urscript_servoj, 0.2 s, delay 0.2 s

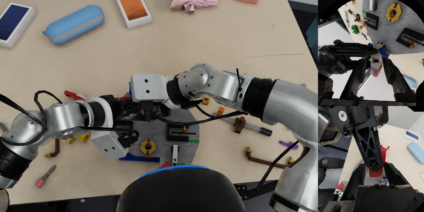R joints -116 -52 107 1 83 7 36, 299 45 194, 9 78 -62, 98 4 19, 41. L joints -72 71 -46 -14 17 -34 -49, 299 51 194, 41 -60 -68, 9 78 -62, 36. Camera 37 23 696, 46 -5 -89, -11 -99 0
servoj([-2.0270, -0.9122, 1.8594, 0.0172, 1.4448, 0.1258, 0.6210]) # right
rq_move(125) # right
servoj([-1.2554, 1.2415, -0.8055, -0.2423, 0.2911, -0.6016, -0.8469]) # left
rq_move(138) # left

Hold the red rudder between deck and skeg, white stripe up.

rq_move(255) # right
servoj([-1.2507, 1.1864, -0.8266, -0.2238, 0.3451, -0.5696, -0.8377]) # left
